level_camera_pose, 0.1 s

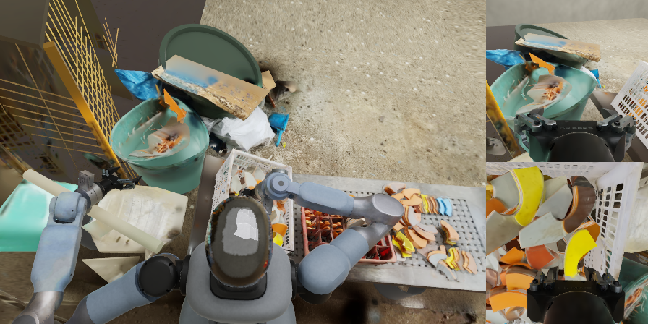R 24 1132 528, -38 88 27, -91 -41 5, 48. L -436 1015 587, 34 56 76, 92 0 -40, 103. Camera 1447, 2 85 53, 100 -2 0
R506783382462588527409459505048 L391754397534556576592500460103

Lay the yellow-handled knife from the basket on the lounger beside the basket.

R504786383462588527409459506047
